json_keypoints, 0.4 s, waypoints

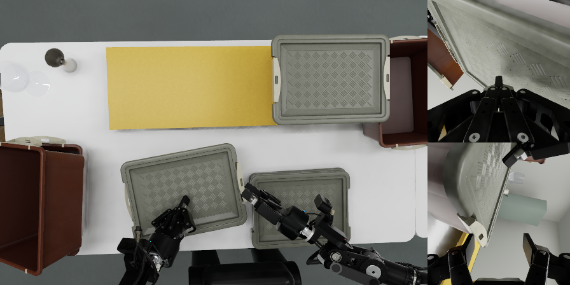R 356 31 161, 58 79 -18, -4 25 97, 66. L 329 184 142, 66 -42 -63, -11 77 -63, 0. Camera 523 181 1033, -5 -8 -100, -2 -100 8
{"right": {"points": [286.2, -63.9, 182.2, 357.9, 20.6, 119.2, 354.6, 41.8, 202.2]}, "left": {"points": [249.6, 234.4, 217.4, 327.4, 191.9, 135.9, 329.7, 176.5, 148.5]}}

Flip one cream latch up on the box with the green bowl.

{"right": {"points": [285.6, -53.5, 186.8, 357.3, 31.5, 125.0, 353.8, 52.1, 206.9]}, "left": {"points": [247.1, 236.7, 214.5, 323.8, 195.3, 131.4, 326.4, 179.9, 143.9]}}
